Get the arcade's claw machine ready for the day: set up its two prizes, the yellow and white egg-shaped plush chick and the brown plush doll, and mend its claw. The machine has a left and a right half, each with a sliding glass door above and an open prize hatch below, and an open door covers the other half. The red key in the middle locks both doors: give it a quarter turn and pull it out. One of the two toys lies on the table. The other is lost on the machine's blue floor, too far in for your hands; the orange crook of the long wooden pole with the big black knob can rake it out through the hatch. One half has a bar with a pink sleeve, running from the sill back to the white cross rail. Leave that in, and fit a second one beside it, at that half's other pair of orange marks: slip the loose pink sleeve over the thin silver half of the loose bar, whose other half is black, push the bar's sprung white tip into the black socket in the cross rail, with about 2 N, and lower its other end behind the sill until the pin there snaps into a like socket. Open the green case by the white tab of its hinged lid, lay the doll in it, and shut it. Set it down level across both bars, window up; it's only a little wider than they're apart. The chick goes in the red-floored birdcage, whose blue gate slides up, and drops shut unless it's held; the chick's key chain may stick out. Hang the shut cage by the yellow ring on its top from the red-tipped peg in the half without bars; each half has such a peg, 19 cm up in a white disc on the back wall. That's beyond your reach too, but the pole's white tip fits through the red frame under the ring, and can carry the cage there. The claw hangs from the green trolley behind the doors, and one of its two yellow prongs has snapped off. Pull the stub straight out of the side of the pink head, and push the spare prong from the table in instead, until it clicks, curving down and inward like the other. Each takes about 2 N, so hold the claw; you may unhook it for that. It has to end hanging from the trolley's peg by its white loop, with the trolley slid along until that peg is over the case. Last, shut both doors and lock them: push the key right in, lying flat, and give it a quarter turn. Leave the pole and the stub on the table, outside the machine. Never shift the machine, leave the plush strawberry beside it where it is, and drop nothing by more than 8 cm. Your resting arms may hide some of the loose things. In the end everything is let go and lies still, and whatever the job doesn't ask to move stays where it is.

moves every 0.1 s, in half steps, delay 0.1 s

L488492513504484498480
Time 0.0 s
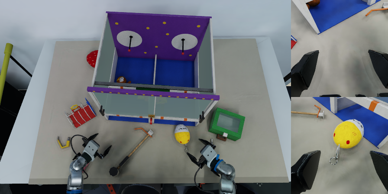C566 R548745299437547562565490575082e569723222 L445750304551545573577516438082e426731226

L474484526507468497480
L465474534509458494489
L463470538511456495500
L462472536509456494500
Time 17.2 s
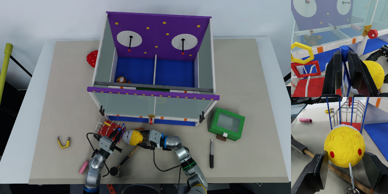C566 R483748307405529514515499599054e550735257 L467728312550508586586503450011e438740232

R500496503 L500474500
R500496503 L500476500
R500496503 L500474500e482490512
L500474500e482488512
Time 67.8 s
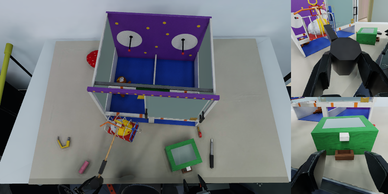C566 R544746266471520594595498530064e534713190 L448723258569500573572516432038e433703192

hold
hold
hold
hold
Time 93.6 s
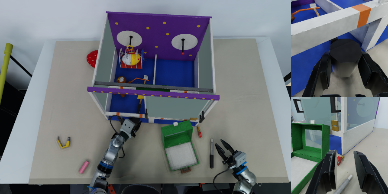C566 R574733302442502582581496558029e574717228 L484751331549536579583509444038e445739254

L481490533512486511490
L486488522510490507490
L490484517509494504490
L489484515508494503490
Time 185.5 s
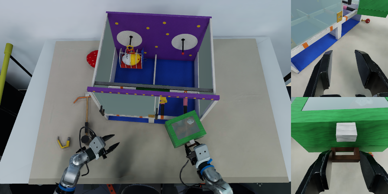C566 R542728300467551580591496540044e568727232 L463723300575535556559504419037e417718233

R465510566495528506490
R469510571497530508490
R474518567494530505490
R479518566493528503490
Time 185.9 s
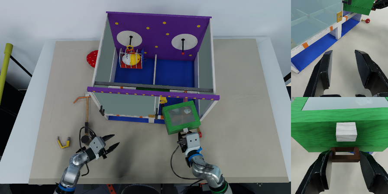C566 R536728313479549584597497525044e570724243 L463723300575535556559504419037e417718233

R481516568493528500490
R485516568495528496490
R485512568498526496490
R488510558498522496490
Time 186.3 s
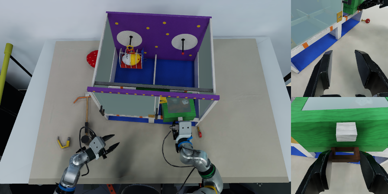C566 R532730325492551585600500510044e563726257 L463723300575535556559504419037e417718233

R487506549499518494490
R485502541501512496490
R482496539502508497490
R489496532502506497490
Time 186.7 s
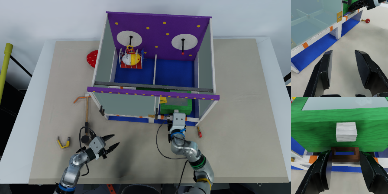C566 R529732333501553585600499500044e556727265 L463723300575535556559504419037e417718233

R495498528
R500502517
R497504510
R496502505
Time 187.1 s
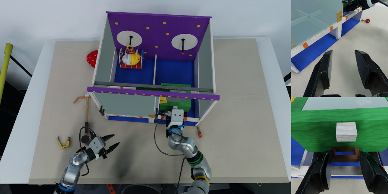C566 R529733337503553585600498497044e554726267 L463723300575535556559504419037e417718233

hold
R497500500501498498519
R498500499500498497519
R497498500500498497516
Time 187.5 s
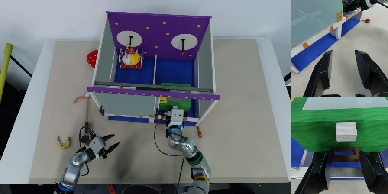C566 R529734338503552585600498497052e554726267 L463723300575535556559504419037e417718233

R497496500
R497496500
R497496500
R497496500
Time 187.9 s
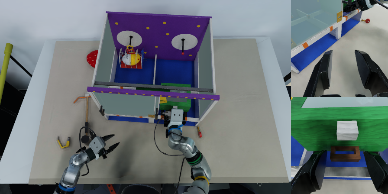C566 R529734337503552585600497498061e554726267 L463723300575535556559504419037e417718233

R497496500
hold
R497486483
R498474469
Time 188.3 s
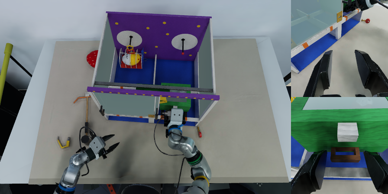C566 R529733337504552585600497498061e553726267 L463723300575535556559504419037e417718233

R498464459
R499466457
R494454474513494502468
R490442490526486504468
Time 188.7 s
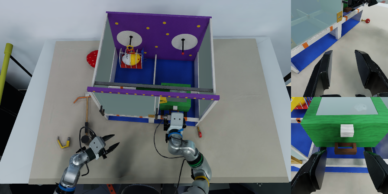C566 R528727331502551586600497499055e554726267 L463723300575535556559504419037e417718233

R490430503534482505481
R491430509536482504500
R490428507536484504500
R491426509539484504500
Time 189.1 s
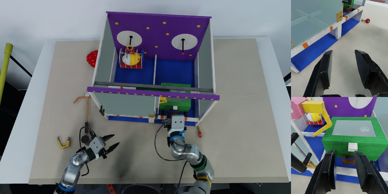C566 R524715331490533594599499511030e556725267 L463723300575535556559504419037e417718233

R491428509538484505500
R493428510538484505500
R493428510538484505500
R494428508538484505500
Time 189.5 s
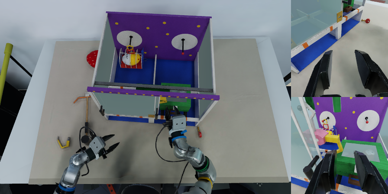C566 R520701333477511597597499523030e558724266 L463723300575535556559504419037e417718233

R494428508538484505500
R494428508538484505500
R501454508525492503500
R507476507512500501500
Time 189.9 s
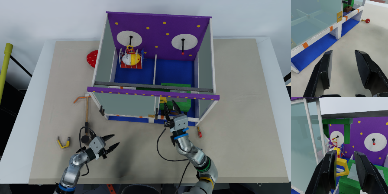C566 R517689333466489593594496534030e559723266 L463723300575535556559504419037e417718233

R506494505
R508498503
R508502503
R508502503
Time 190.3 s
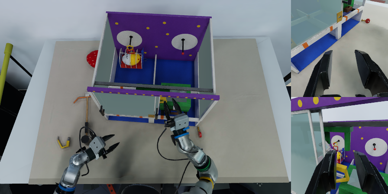C566 R517687334465486593594495534030e559723266 L463723300575535556559504419037e417718233

R508502503
R505502504
R505502504
hold
hold
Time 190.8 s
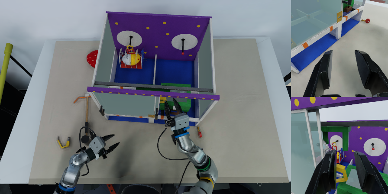C566 R518687334467486593594495533030e559723266 L463723300575535556559504419037e417718233

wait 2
R496494516
R492490536502500501500
R486490547
R483494547
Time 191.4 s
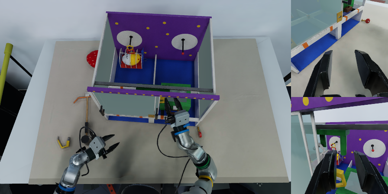C566 R518686338467485593595496532030e558722268 L463723300575535556559504419037e417718233

R487496528500500500479
R492498511500500500479
R494498501501498498489
hold
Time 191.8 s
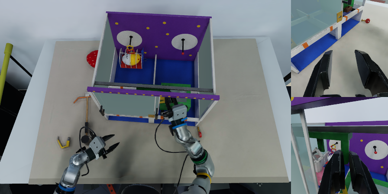C566 R516685342467486593594496533012e556721271 L463723300575535556559504419037e417718233

hold
hold
hold
hold
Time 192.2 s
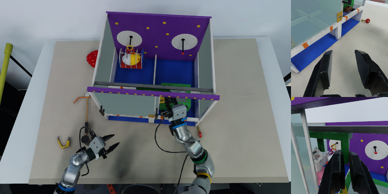C566 R516685342466486593594495533012e556720271 L463723300575535556559504419037e417718233

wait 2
R513498499502506501500
R526498499502512501500
R546498498502522501500
R564498497500530500500
R572498495500532500500
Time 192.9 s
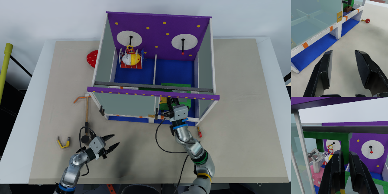C566 R520685342473485595596495527012e556721270 L463723300575535556559504419037e417718233

R572498495500532500500
R571500494500532503500
R571498494502532501500
R563500494500528500500
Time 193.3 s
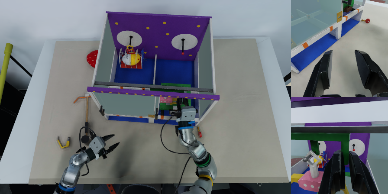C566 R532685342490485598599496509011e558721268 L463723300575535556559504419037e417718233

R556498494500524500500
R545500495500520500500
R538500495500516500500
R535500496500516500500
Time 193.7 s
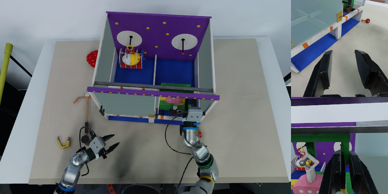C566 R541685341504485599600496496011e560721267 L463723300575535556559504419037e417718233

R535500496500514500500
R525500496500510500500
R517500497501506498500
R510500497501504498519
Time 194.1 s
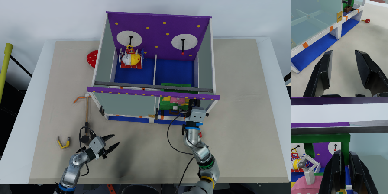C566 R545685341509486599599495490011e560721266 L463723300575535556559504419037e417718233

R507500497500504500519
R501502498500500500511
hold
hold
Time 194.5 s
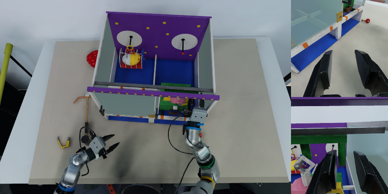C566 R546685341512485598599495487029e560721266 L463723300575535556559504419037e417718233

hold
hold
hold
hold
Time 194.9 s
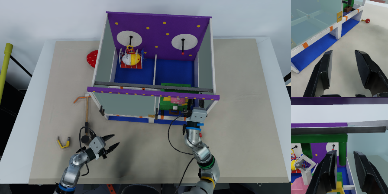C566 R546685341511485598599495488029e561722266 L463723300575535556559504419037e417718233

R493506473
R485512445497500500500
R462518450486496502507
R448518470479492502507e467504528
R443522486474492501500e460498538
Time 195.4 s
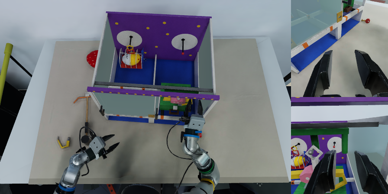C566 R543687334511488599599496489034e560723265 L463723300575535556559504419037e417718233

R466518493483496500500
R471518499484496498500
R470518501484494498500
R466516503483494500500
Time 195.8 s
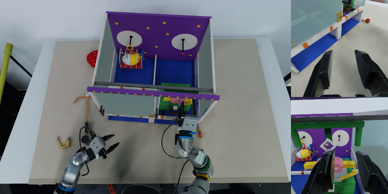C566 R537689332509498600600496491036e555723270 L463723300575535556559504419037e417718233

R470516503486494499500
R473514503487494501500
R478514504488496499500
R476512502488496499500
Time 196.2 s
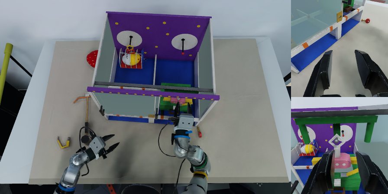C566 R533690332507505600600496494036e552721272 L463723300575535556559504419037e417718233

R476512502488496499500
R479510502491496499500
R486508502494496498500
R492504501
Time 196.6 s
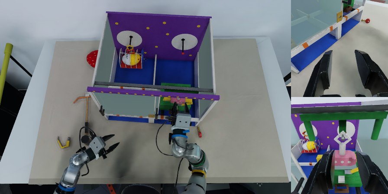C566 R530692333506509599600496495036e551720274 L463723300575535556559504419037e417718233

R492502501
R494502501
R494502501
R494502501
R496500499
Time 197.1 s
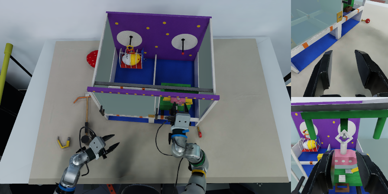C566 R530692333505510599600496496036e550720274 L463723300575535556559504419037e417718233

hold
hold
hold
hold
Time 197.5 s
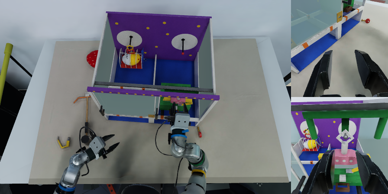C566 R529692333504511599600495496036e550720275 L463723300575535556559504419037e417718233

R502504518500500503500
R503508534501500506500
R508508543501504506494
R510508541501504506494
R508506537
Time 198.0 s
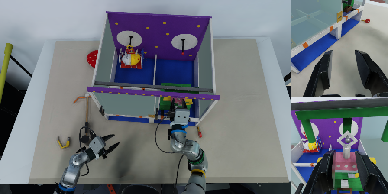C566 R529694338503511599600498497032e550720275 L463723300575535556559504419037e417718233

R507502535
R506498522502502501470
R507496510503502500470
R505494504503502500484
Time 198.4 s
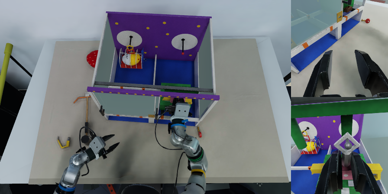C566 R530695343504512599600499496014e550720275 L463723300575535556559504419037e417718233

R503494500503502500488
R503496500503502500488
R503494500503500500488
R503494500
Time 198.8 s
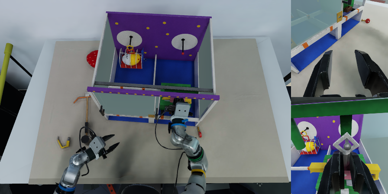C566 R530695343504512599600499496013e550720275 L463723300575535556559504419037e417718233

R503496500
hold
hold
hold
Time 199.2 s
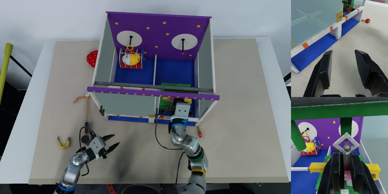C566 R530694343504511599600499496013e550719275 L463723300575535556559504419037e417718233

hold
R500494500
R500486500
R500488500
R497496500
R498502486
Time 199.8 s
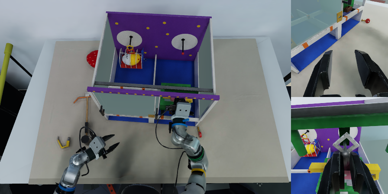C566 R530692343504510599600499496013e550719276 L463723300575535556559504419037e417718233

R495502472
R492500460 L511506495488504489500
R492504457 L523510492478508479500
R493510441500494500490 L529514491473510473500
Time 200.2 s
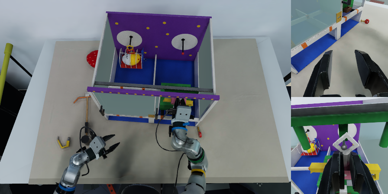C566 R530692338505510599600499495013e550720275 L464723300577534554558500418037e417718234

R494520429501492498490 L527516490474510474500
R493522424502488497490 L524514490476508478500
R503522438510478493490 L527514490474510474500
R512526449515468489490 L533516489471512472500
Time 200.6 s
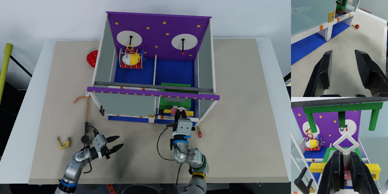C566 R530695327500508600600499500013e552725269 L469726299584530545552481417037e418720237

R514528461521466488490 L535518488469512468500
R509518467525466486490 L535518486468512469500
R492514470527466487490 L536516484466514468500
R478514472527464487490 L538514485468514469500
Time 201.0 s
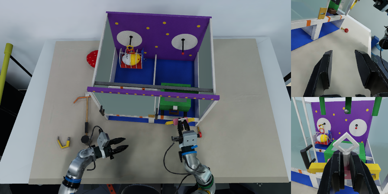C566 R531702320480501598598492520013e558733251 L474728297591521535541458419037e420724239

R458514472528464488490 L537516487468514469500
R448520473527462487490 L535516486469514468500
R441524472524462488490e503496448 L535516486467514467500
R439526471523462489490e504496461 L538514485467514467500
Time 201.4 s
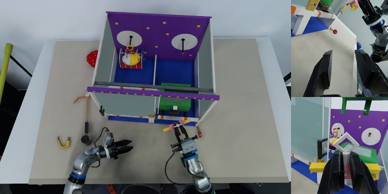C566 R525705315459489590590481539013e559735236 L480731295596509526526438426037e424728242

R439530468523462489490 L538512485468514469500
R442532468520462490490 L538512485468514469500
R442534468520462490490 L525508489478510479500
R443536466520462490490 L513502492491506489500
